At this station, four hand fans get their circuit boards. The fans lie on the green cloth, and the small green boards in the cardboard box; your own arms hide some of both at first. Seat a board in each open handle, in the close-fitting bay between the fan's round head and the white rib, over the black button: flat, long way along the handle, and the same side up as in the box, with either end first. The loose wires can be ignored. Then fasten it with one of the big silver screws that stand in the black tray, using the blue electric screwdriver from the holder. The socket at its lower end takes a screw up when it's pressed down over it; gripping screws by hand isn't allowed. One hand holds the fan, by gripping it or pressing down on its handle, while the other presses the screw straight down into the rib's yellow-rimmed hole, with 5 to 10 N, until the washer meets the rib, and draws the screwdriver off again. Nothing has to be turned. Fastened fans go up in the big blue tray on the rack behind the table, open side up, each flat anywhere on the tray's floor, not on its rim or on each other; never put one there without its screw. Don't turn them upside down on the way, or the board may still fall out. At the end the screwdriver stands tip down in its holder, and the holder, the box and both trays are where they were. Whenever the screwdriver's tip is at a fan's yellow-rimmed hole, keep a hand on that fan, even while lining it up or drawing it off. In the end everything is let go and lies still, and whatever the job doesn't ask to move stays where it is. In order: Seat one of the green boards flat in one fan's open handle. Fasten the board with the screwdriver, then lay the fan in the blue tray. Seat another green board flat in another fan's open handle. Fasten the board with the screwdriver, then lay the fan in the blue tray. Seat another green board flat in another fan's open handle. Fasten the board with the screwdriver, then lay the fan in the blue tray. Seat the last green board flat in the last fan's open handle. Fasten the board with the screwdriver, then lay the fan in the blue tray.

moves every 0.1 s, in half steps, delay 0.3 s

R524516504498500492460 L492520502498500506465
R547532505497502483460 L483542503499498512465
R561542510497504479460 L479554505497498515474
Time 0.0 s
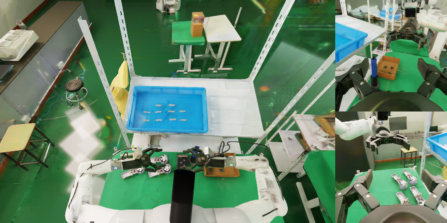C551 R521745358401513510511508599096e628731296 L500742360597509522522491403095e399737287

R560542507497502479473 L479556503497498515492
R560542507497502479485e518452505 L478554504497498515500e487480494
R560540507499502477493e519450503 L478554504497498515500e485478494
R563538511496504478500 L478550507497496515500
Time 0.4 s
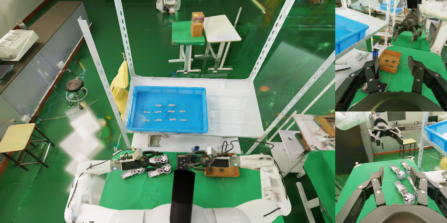C551 R529751359403523510513508599051e630727296 L497749360596516522524492403061e398735287

R561538510497502479500 L478550507498496513500
R560542507497502479500 L478554504497498515500
R560540507497502479500 L477558501497498515500
R562540508496502478500e508462506 L478554504499498516500
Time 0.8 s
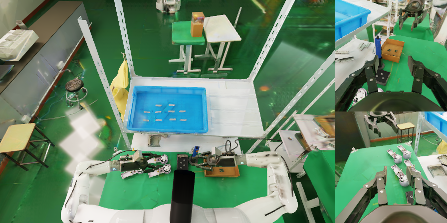C551 R542759360408538511515508599040e633719298 L493759361594526524526493404061e397732287

R562540508497502479500e508460506 L478554504497498515500
R561538510497504479500 L478554504497498515500
R562538508497504479500 L477552506497498515500e492484497
R559540509496504478500 L478552504497498515500e492484497
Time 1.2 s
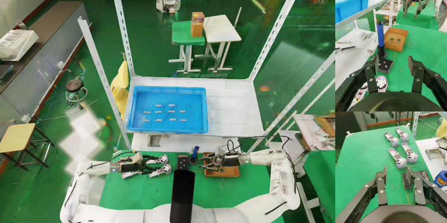C551 R554768362415552511517508598040e633713300 L489770362590536524528494404061e396731286

R559544509496502478500 L477550506498496513500
R554546513497502476500 L478552504500498514500
R550548512497502476500e499476509 L477556501497498515500
R545552516498502474500e498476511 L479554503497498515500
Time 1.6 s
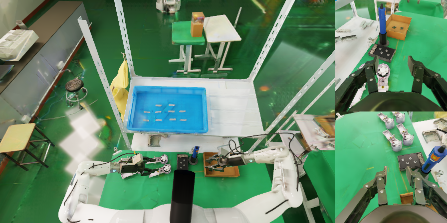C551 R566776363424564511521507598040e634709302 L485780363586545525530495405061e395729287

R543554519496502473500 L479552505499498516500
R536558522497502472500 L481552504499498516500
R529560525497502472500 L479552505498498513500
R525560524497502472500 L481552504498498513500
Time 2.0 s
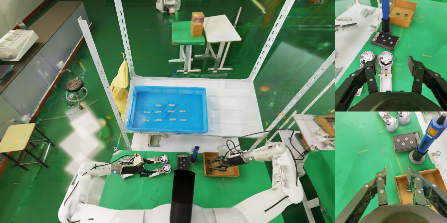C551 R576786366437577511524506597040e633705304 L481791364580554525532497405061e395729287

R521562526496502473500 L483552503498498513500
R514564526498500474500 L487552501498500511500
R510566524497500476500e478496536 L488556499497500508500
R505560518498500482500e481500528 L493552500
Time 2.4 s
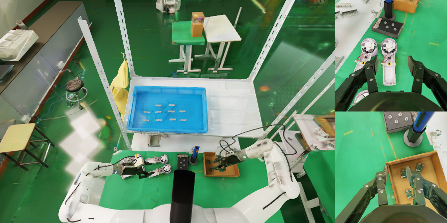C551 R583798370454588510527504596040e631705309 L477801365574562526534499406061e395730287

R504550512500500490500 L496544499499498504500
R502542508500498493500 L497538498
R504528501 L499522497
R499522502 L499520497
